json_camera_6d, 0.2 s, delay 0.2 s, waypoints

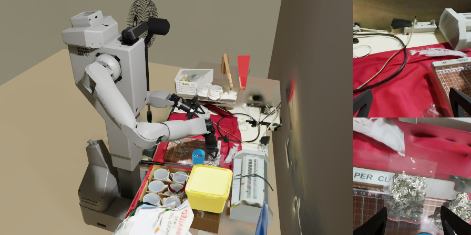R 221 213 1890, 26 80 53, -2 56 -83, 62. L 164 -10 2092, 87 49 -9, -36 50 -79, 89. Camera 1336, 0 -83 -56
{"right": {"position": [0.221, 0.213, 1.890], "rotation": [0.965, -0.209, -0.160, -0.017, 0.556, -0.831], "gripper": 0.062}, "left": {"position": [0.164, -0.010, 2.092], "rotation": [0.345, -0.715, -0.608, -0.362, 0.496, -0.789], "gripper": 0.089}}

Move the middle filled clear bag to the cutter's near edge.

{"right": {"position": [0.222, 0.205, 1.895], "rotation": [0.964, -0.218, -0.154, -0.004, 0.567, -0.824], "gripper": 0.062}, "left": {"position": [0.164, -0.010, 2.092], "rotation": [0.345, -0.715, -0.608, -0.362, 0.496, -0.789], "gripper": 0.089}}
